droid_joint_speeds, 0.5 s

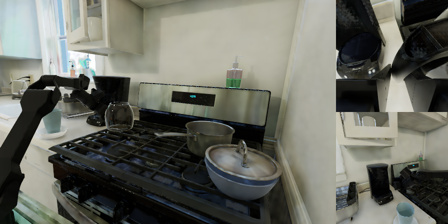R joints 36 139 134 -41 26 39, 547 307 111, 76 1 -65, -14 -97 -18, 16. Camera -74 -462 319, 86 47 -21, 49 -87 4

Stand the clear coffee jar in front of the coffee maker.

[0.00, -0.08, 0.01, -0.10, -0.02, -0.01, 1.00]
